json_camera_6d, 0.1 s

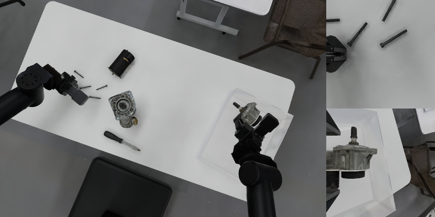R 344 63 1042, 34 -36 87, 78 63 -4, 88. L -397 -90 1158, 1 10 99, -63 77 -8, 8. Camera 1156, 0 -10 -99
{"right": {"position": [0.344, 0.063, 1.042], "rotation": [0.534, -0.689, -0.490, 0.776, 0.629, -0.040], "gripper": 0.088}, "left": {"position": [-0.397, -0.090, 1.158], "rotation": [0.778, 0.625, -0.069, -0.629, 0.774, -0.076], "gripper": 0.008}}

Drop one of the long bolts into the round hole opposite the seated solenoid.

{"right": {"position": [0.344, 0.064, 1.042], "rotation": [0.535, -0.689, -0.489, 0.775, 0.631, -0.040], "gripper": 0.088}, "left": {"position": [-0.394, -0.090, 1.144], "rotation": [0.783, 0.617, -0.080, -0.622, 0.779, -0.081], "gripper": 0.000}}
